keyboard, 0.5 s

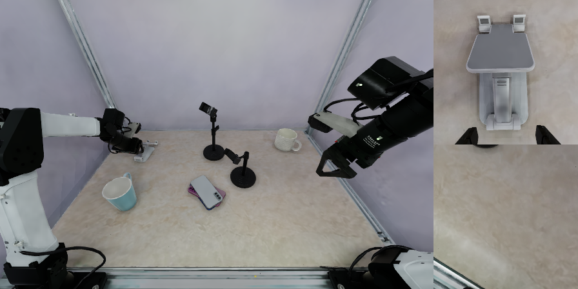R 283 289 278, -20 94 28, 81 0 58, 91. L -384 504 573, 8 86 51, 99 0 -16, 51. Camera 575, 0 64 77, 100 0 0

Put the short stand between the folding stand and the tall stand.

L> d62 r5 s31 i5 q1 l1
